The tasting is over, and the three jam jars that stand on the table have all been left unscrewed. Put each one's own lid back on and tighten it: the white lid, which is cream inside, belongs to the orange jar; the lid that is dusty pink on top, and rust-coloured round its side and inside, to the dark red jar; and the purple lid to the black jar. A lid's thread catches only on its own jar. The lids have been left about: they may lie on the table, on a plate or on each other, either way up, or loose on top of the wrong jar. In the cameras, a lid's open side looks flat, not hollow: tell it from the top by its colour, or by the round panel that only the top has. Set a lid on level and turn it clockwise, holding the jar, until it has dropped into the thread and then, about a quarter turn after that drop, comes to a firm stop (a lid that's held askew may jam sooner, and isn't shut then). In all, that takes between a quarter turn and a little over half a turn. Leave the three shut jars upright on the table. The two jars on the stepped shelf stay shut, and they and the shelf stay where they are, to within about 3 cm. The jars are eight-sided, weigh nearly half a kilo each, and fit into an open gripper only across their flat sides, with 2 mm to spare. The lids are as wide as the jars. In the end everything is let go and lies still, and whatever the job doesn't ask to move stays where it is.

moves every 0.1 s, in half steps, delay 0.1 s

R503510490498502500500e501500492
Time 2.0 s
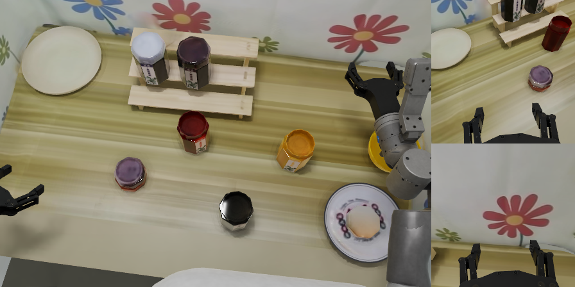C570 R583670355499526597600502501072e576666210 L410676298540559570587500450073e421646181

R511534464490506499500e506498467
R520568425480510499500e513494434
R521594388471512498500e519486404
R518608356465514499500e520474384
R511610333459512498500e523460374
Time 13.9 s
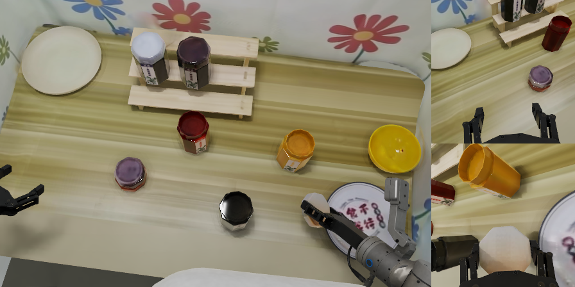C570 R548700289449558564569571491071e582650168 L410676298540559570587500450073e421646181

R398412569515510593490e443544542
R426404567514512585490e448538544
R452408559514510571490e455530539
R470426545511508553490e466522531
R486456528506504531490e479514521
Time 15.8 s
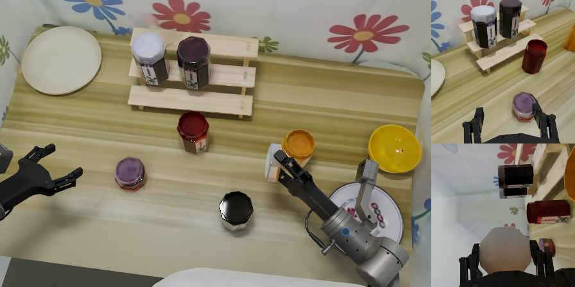C570 R530675305433500574500600500071e568659178 L435677310563542565574494433073e419652192

L644488547517534475500e488526562
L651482540519536475500e489524568
L655480527517538477500e490522570
L654480517515538480500e488518574
L648480506515536480500e488514574
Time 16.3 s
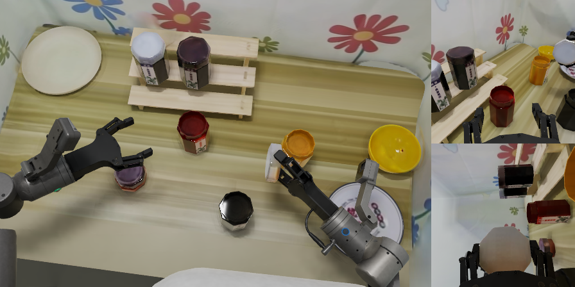C570 R530675305433500574500600500071e568659178 L474672319588518545547493412073e416657208

L640484493514536482500e488508574
L629488482510536486500e488504574
L616494476509534489500e490500572
L603500470509530491500e489496566
L586506466507526493500e488492562
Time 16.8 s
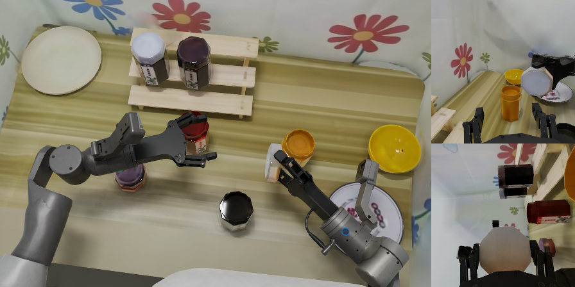C570 R530675305433500574500600500071e568659178 L505670314598502518518498402073e414658225

L570512466503524495500e490490556
L556516468504522499500e491488552
L545518472504518499500e492488546
L533518475502514500500e493488537
L524518481500510502500e494490529
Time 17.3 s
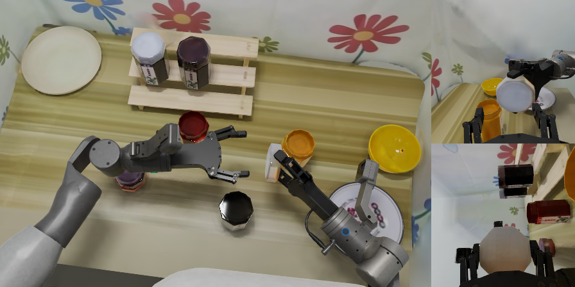C570 R530675305433500574500600500071e568659178 L519673306600499500500501400073e412656237

L514512486500508502500e495492521
L507508493e498496512
L502504498e499498506
hold
hold
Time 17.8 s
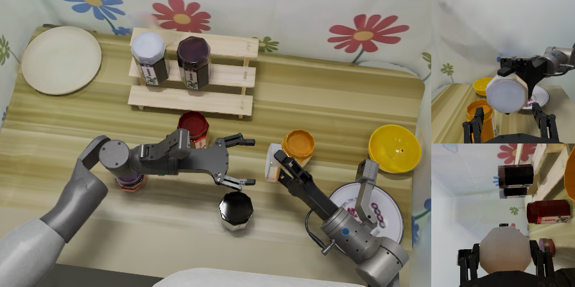C570 R530675305433500574500600500071e568659178 L521675304600500497497501400073e411655241

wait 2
L508496499
L514496496
L517494494502500500500
L517496494
L515496494
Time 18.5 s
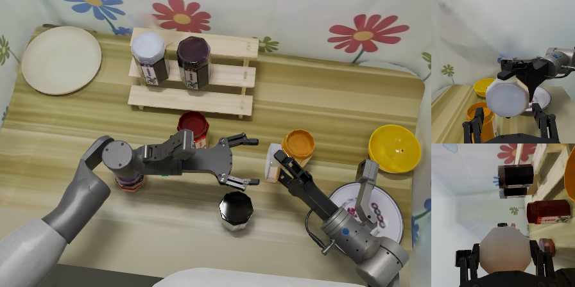C570 R530675305433500574500600500071e568659178 L524674303600499497497502400073e411655241

L510498497
L508498499
L510500501
L508500501
L508500503
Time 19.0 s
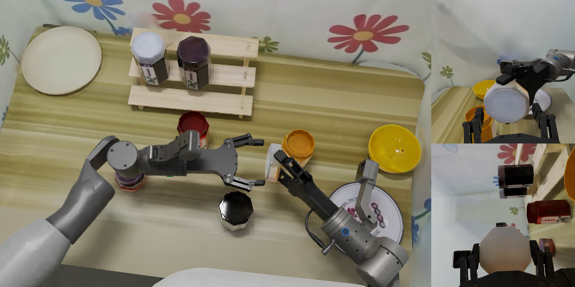C570 R530675305433500574500600500071e568659178 L526674303600499497497502400073e412656241

L508502503
L508502503
L508502503
L508500503
L508500503
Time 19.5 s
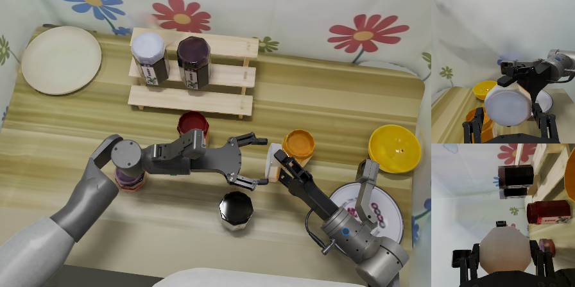C570 R530675305433500574500600500071e568659178 L527674303600499497497502400073e414656242

L506500503
L506500503500502498500
L508500503500506498500
L508500501500508500500
L508498501500510500500
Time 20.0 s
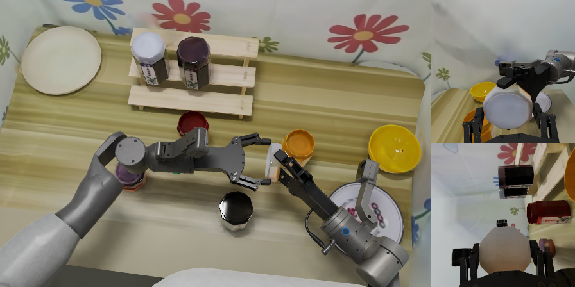C570 R530675305433500574500600500071e568659178 L529674303600499493493502400073e416657244

L508498499500512500500
L508500499500510500500
L504500499
hold
hold
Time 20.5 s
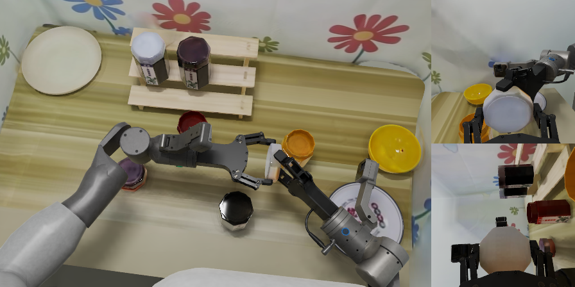C570 R530675305433500574500600500071e568659178 L530674303599499487487502401073e418657248

hold
L502500500500500500485
L502500500500500500485
L500500500500500500487
L500500500500500500487
L502500500500500500487
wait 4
R500500500500500500514
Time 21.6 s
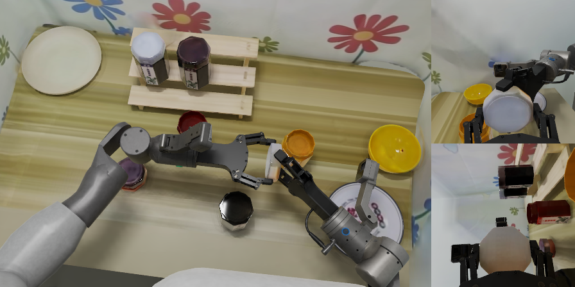C570 R530675305433500574500600500071e568659178 L530674303599499487487502401071e418657248

hold
hold
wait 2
R507500491
R516500482
R524502472e539482476
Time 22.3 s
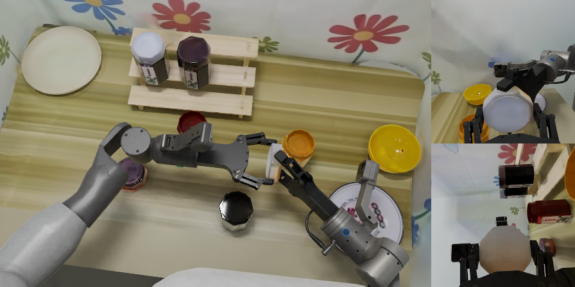C570 R531674304433500574500600500072e570658176 L531674303599499486486502401071e418657248

R530502472e545480474
R528506470502504484500
R528506472504512469500
R529510474503514463500
R531514476501514464500
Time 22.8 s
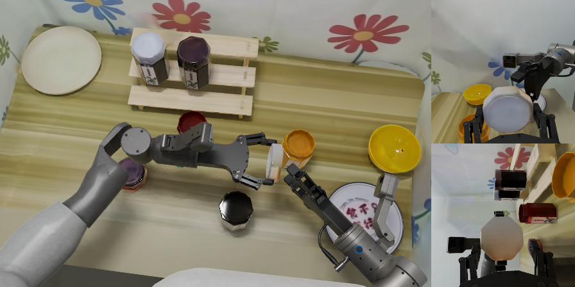C570 R538676298439509578517598502072e574653168 L531674303599499486486502401071e418657248

R528522486503514463500
R523528495503514463500
R517532504503512465500
R515530508503512465500
R515530508503514465500
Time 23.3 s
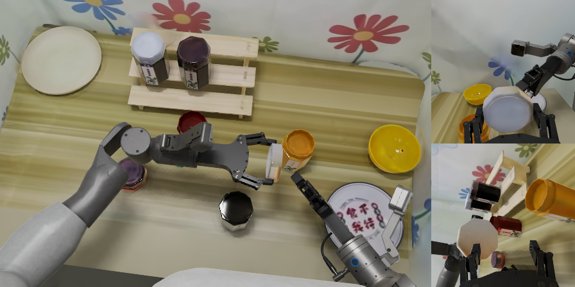C570 R544683297455525586550587501072e573648162 L530674303599499486486502401071e418657248

R513530508503514465500
R505518503501508482500
R505514503502506486500
R511522505503508477500
R509524505501508480500
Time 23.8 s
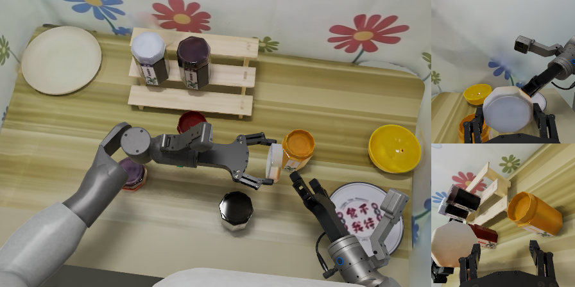C570 R547688300470531590569573498072e571648161 L530674303599499486486502401071e418657248

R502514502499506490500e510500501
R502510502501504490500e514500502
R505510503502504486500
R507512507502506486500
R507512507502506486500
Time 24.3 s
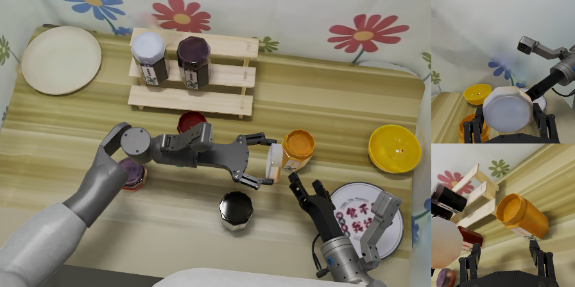C570 R548692300478534592577564495072e571648162 L530674303599499486486502401071e418657248

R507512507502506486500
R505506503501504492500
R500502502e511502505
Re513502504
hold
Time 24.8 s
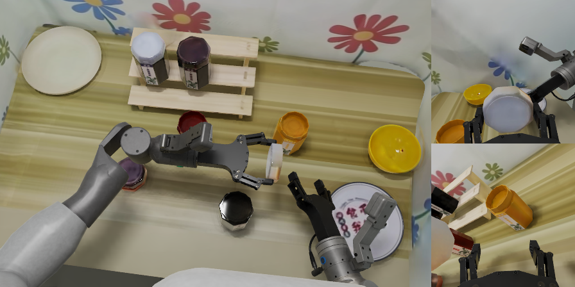C570 R549693301483535592580559493072e570648162 L530674303599499486486502401071e418657248

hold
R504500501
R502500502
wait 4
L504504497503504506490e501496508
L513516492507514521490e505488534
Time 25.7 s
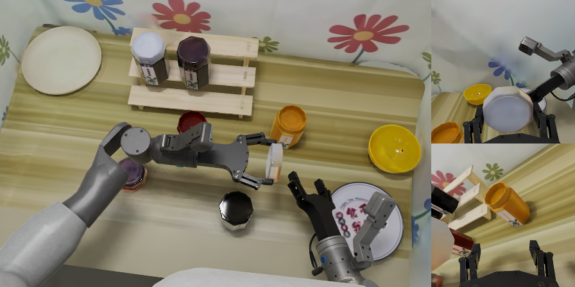C570 R549693301483534592581559493072e571649162 L531674303599500486486502401071e418656249

L519530491514526540490e509476563
L512538502522532556490e514462587
L493540525527530565490e515448597
L472534548529520567490e515438595
L459520566529510563490e512434583
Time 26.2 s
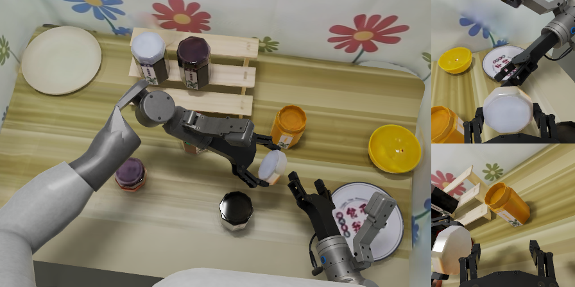C570 R549693301483534592581559493072e571649162 L529687306580553470462505408071e421648266

L456506565523504551490e511442565
L472496544516502530490e508460541
L490496517506502511490e504482518
hold
hold
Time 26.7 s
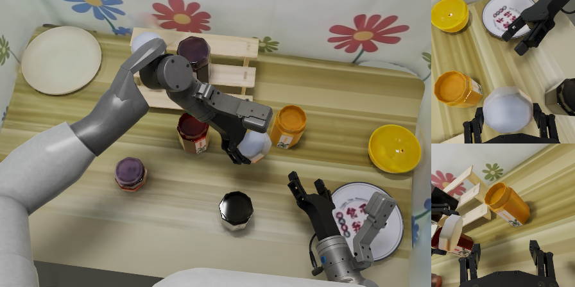C570 R549693301483534592581559493072e571649162 L523688316563574477459506409071e422639277

L504500497
L504500497
L502500498
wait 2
L508500499501500504490e507496507
L523504495498500512490e526484527
